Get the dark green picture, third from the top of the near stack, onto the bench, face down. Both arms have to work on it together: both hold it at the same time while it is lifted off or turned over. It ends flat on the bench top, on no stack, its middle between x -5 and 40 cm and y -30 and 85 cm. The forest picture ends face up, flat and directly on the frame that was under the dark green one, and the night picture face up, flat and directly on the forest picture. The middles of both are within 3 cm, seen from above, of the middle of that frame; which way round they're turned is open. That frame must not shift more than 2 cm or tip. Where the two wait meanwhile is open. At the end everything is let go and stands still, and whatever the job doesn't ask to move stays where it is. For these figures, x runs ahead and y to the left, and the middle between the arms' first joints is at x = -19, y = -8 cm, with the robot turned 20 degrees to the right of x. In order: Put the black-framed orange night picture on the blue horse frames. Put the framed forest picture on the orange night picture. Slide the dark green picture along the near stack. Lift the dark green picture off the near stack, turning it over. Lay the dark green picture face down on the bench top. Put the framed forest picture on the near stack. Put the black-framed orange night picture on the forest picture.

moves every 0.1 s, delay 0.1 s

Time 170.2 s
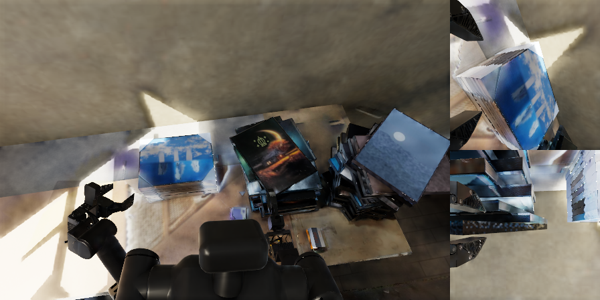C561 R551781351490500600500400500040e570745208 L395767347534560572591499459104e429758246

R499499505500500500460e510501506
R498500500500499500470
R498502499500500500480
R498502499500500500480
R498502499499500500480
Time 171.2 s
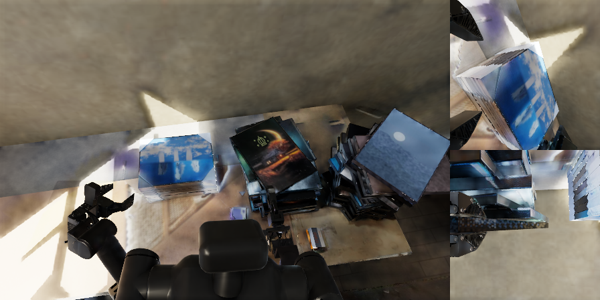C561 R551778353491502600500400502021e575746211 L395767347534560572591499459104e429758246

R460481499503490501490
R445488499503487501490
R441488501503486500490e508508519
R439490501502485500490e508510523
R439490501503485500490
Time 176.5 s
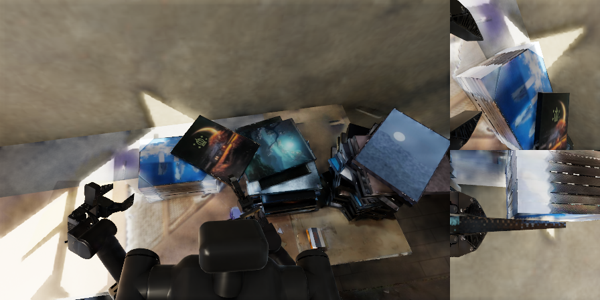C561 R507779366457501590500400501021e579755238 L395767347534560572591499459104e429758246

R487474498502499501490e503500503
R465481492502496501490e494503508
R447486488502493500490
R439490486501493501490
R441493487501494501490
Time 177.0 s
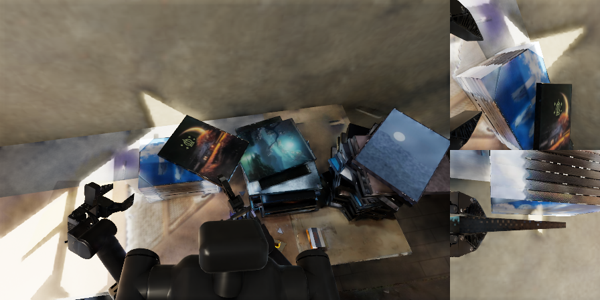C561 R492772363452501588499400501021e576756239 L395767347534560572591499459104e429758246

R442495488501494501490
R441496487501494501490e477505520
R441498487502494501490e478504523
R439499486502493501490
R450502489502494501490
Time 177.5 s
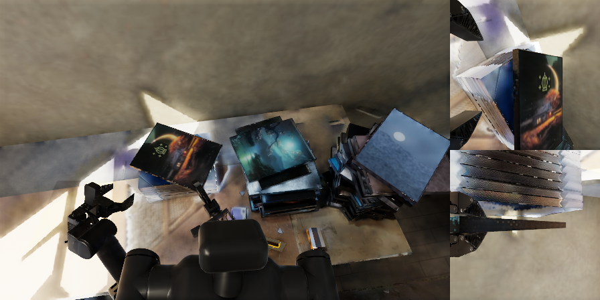C561 R463774356443501582499400501021e564759246 L395767347534560572591499459104e429758246

R463506493501496501490
R483503499e493500514
R493497501e501500512
R499492502
R499494501
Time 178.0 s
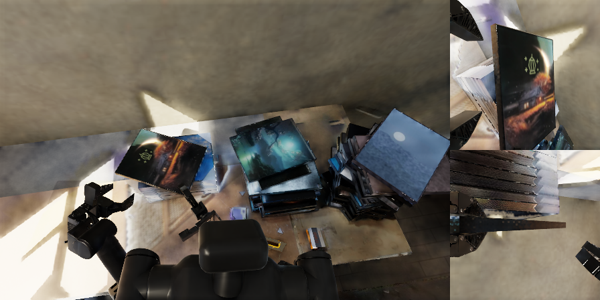C561 R451777354439502579500400502021e557759252 L395767347534560572591499459104e429758246

R500494501
R500494502
R500495501
R500496501
R500497501
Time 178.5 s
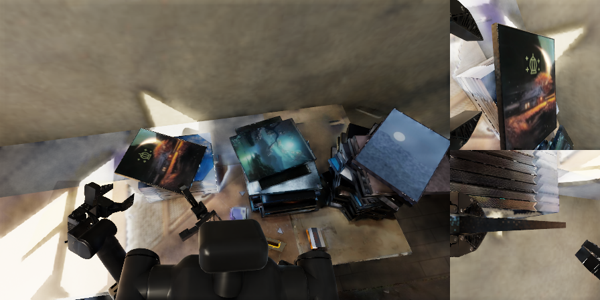C561 R451776354439501579500400501021e557759252 L395767347534560572591499459104e429758246

hold
hold
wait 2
R500505500
R500511500
R500517500
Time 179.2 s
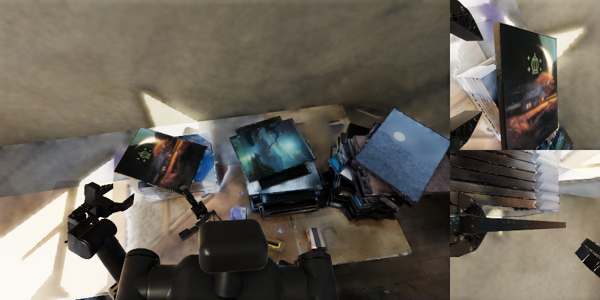C561 R451776354439499579501400499021e557759252 L395767347534560572591499459104e429758246

R500518500e502500512
R500511500500500500518e504500512
R499505499501499499518
R499503499500500499516
R501506499499500499506
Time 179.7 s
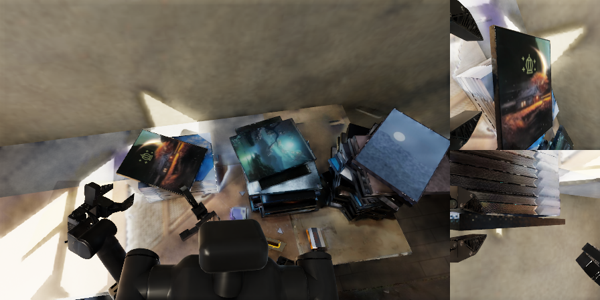C561 R451779355439498580501400498034e558759255 L395767347534560572591499459104e429758246

R500507498
R500507498
R501506499
R501504499
R511503480
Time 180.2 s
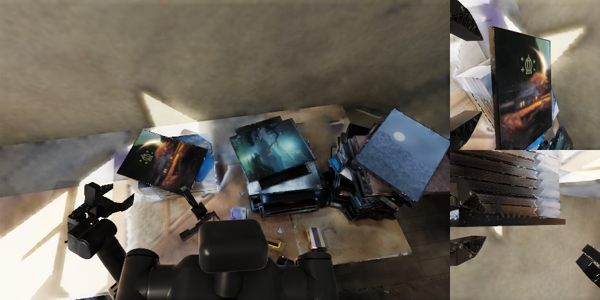C561 R451780355439498580501400499037e559759254 L395767347534560572591499459104e429758246

R522502462
R526504459
R526503468
R527502488499502500500e525496492
R527502503499504500500e519497499
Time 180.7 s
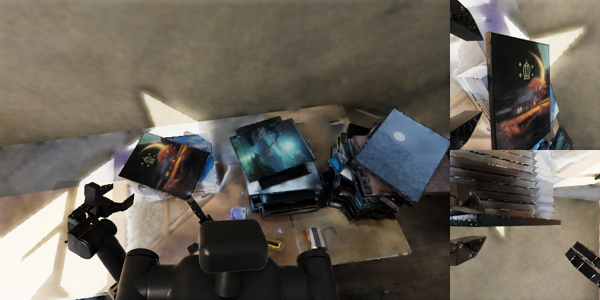C561 R461781341440499580501400499037e568758245 L395767347534560572591499459104e429758246

R533500517500510500500
R541500525500516500500
R544502527500519500500
R543501527500520500500
R542503528499521500500
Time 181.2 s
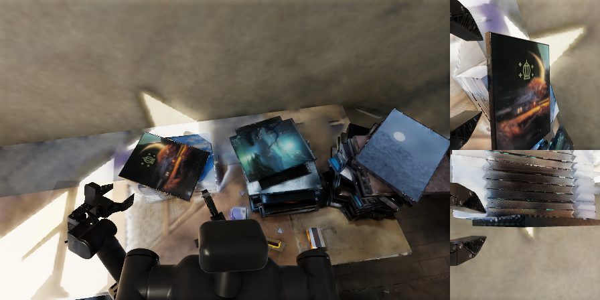C561 R480781350460499591501400499037e570758242 L395767347534560572591499459104e429758246

R541503528499521500500
R540503529499520500500e480503509
R540504530500520500500e480503516
R539501533501520500500
R538501534500520500500
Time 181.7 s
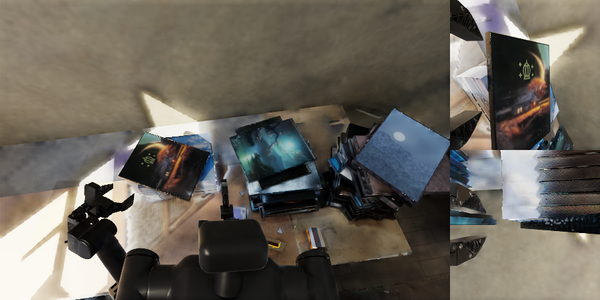C561 R501782364495499600500400499037e560759244 L395767347534560572591499459104e429758246

R536502535500517500500
R531503534500513500500e489500533
R521503530500507500500e499499534
R508500528
R502500516
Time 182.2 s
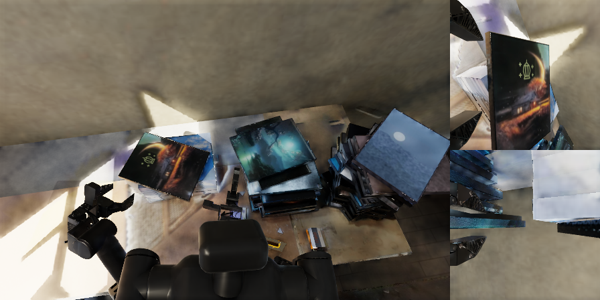C561 R516784378517500599501400500037e552759256 L395767347534560572591499459104e429758246

R502500506
hold
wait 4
R504502512
R507504524499500499500
R509501532
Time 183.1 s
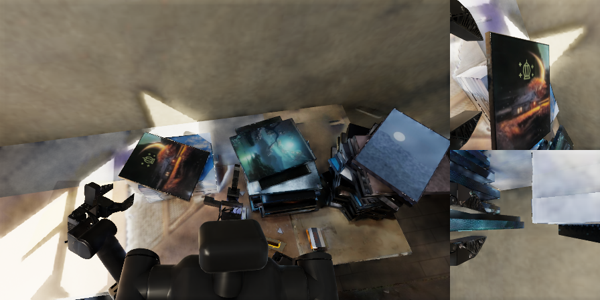C561 R517785384517500599500400500037e552758260 L395767347534560572591499459104e429758246

R506498534e502494533
R504497529e504493532
R502493524
R501496512501500499462
R501499504501500500462
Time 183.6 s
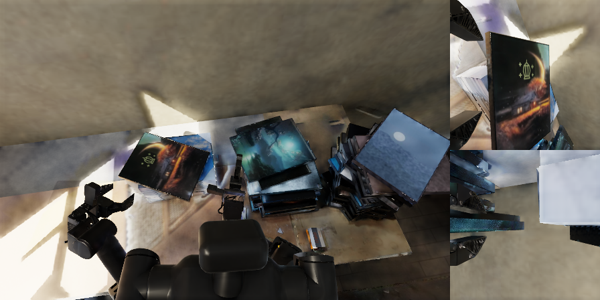C561 R520785397517500599500400501033e553756272 L395767347534560572591499459104e429758246

R500500501501500500472
R501500500500500500480
R501500500500500500480
R500500500500500500480
R496500494
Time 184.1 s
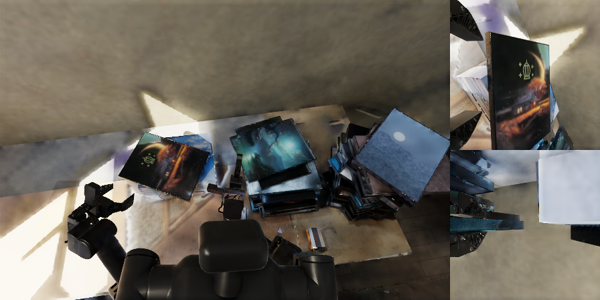C561 R520785397517500598500400500021e553756272 L395767347534560572591499459104e429758246

R491499487
R483499477e499501495
R477500471e497501494
R474499470
R475499470
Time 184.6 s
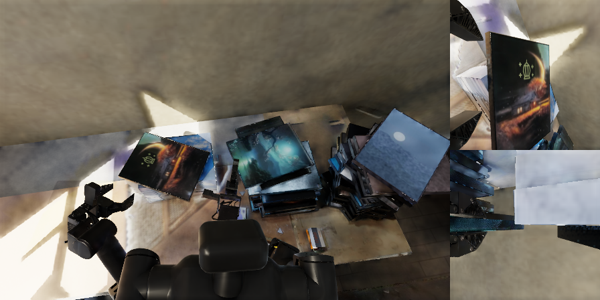C561 R514785389518500598500400500021e552756271 L395767347534560572591499459104e429758246

R479500476
R482500483
R489500492500499500520
R494499497500499500520
R497499499500499500518
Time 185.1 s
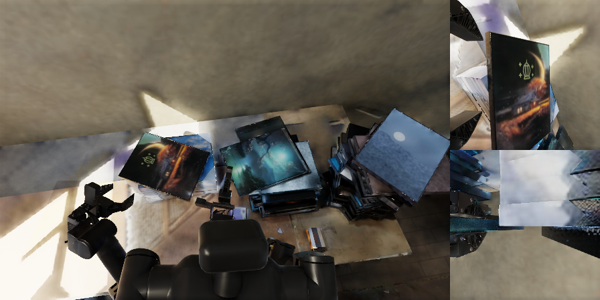C561 R507785380518500598499400500027e550756271 L395767347534560572591499459104e429758246

R499499500500500500508
hold
hold
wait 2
R502500485
R504500470
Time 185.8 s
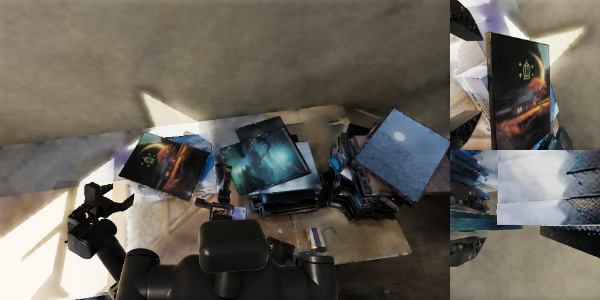C561 R507785380518499598499400499039e551756271 L395767347534560572591499459104e429758246

R506503463
R509504464e516507470
R516502467e521506469
R523506468
R528504475
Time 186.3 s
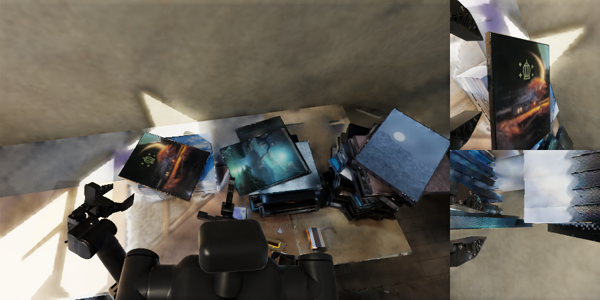C561 R511784364517499598499400499039e557758260 L395767347534560572591499459104e429758246

R527502479
R524500486e522499478
R521500490e518498478
R514503494
R506502497
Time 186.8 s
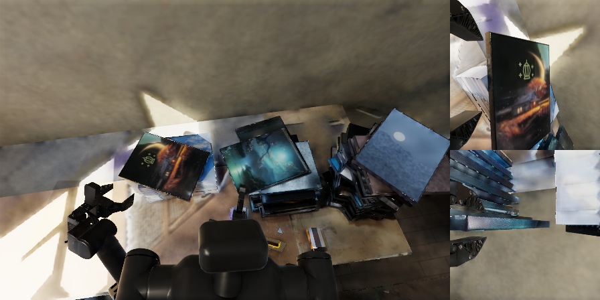C561 R522785356517499598499400500039e567759250 L395767347534560572591499459104e429758246

hold
hold
hold
R502500507500501500500
R505500513500502500500
R504500511500502500460
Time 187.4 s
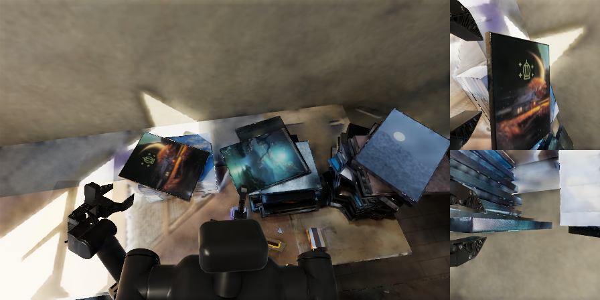C561 R524785357518500598499400500039e568758250 L395767347534560572591499459104e429758246

R501500504500501500460
R499501501500500500470
R499500500500500500480
R499500500500500500480
R499500500500500500480
R500498500
R500497500
R500490501e500500495
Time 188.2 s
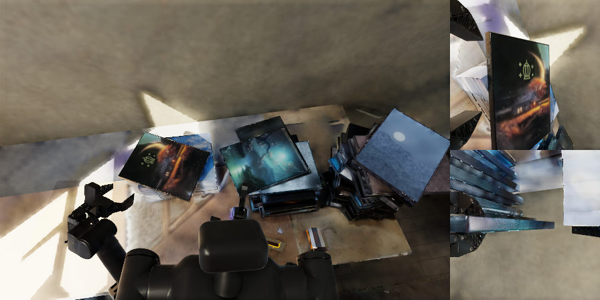C561 R525785359520500598500400500021e568759251 L395767347534560572591499459104e429758246

R500484501e502500495
R500475505501498501490
R500466511502497501490
R490465513503492500490
R481470511503487500490e520496504
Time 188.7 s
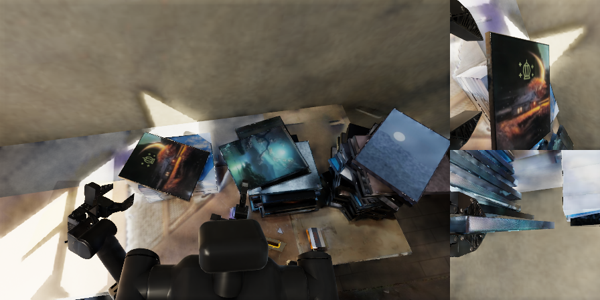C561 R524778361516503599500400503021e572758253 L395767347534560572591499459104e429758246

R471478505503482500490e523495499
R471483501502482500490
R472489498501482500490
R470488497503481500490
R472489496503482500490
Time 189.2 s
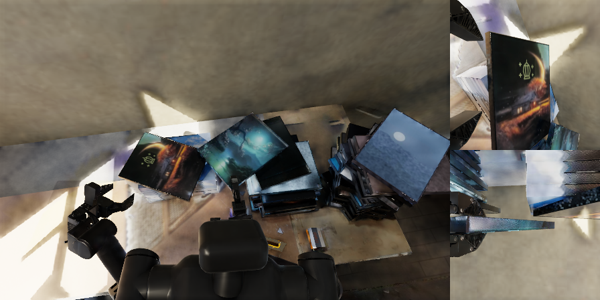C561 R509772362484503599500400503021e584754256 L395767347534560572591499459104e429758246

R473489496503482500490
R473489495503481501490
R474490494502481501490
R474490495502481501490
R473489495503481501490
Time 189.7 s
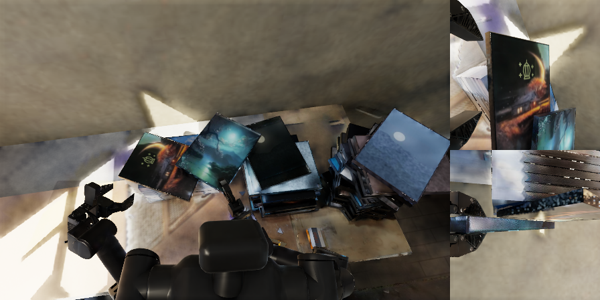C561 R494772359452503588499400503021e595749262 L395767347534560572591499459104e429758246

R473489496503482501490e509490516
R474493496503482500490e506492517
R475494496503482500490
R476495498503482501490
R477497498502484501490
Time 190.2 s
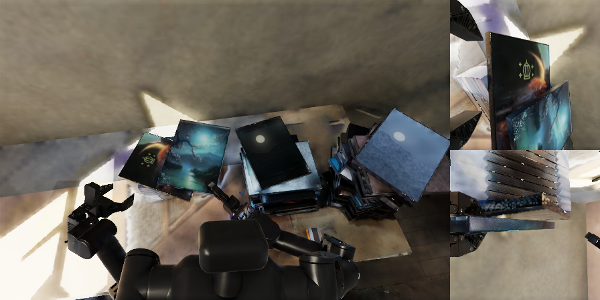C561 R480772354426502567499400502021e599744270 L395767347534560572591499459104e429758246

R477500498502485500490
R486497500502492501490
R495493503502498501490
R499494502
R499494501
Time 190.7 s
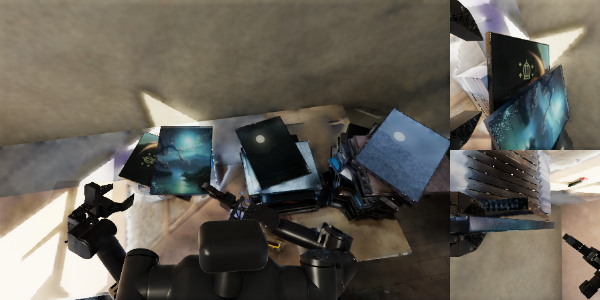C561 R473773354416502554498400501021e598742278 L395767347534560572591499459104e429758246

R499494501
R499494501
R499495501
R499496501
R499497500
R499498500
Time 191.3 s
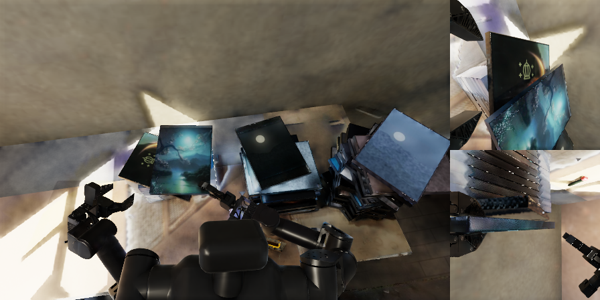C561 R473772354416501554499400501021e598742278 L395767347534560572591499459104e429758246

hold
hold
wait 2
R500506500
R500512500
R501517499
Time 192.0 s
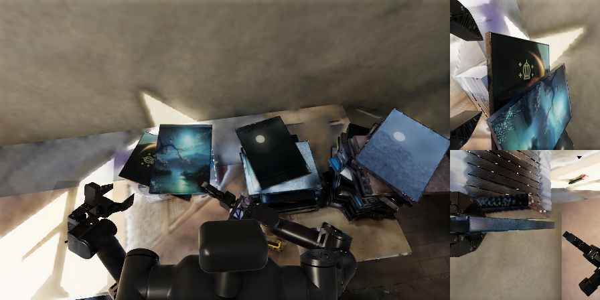C561 R473772354416500554500400500021e597742278 L395767347534560572591499459104e429758246

R500518498
R500512498499500500521
R500506498499500500521
R500504498499500500518
R501506499499500499508
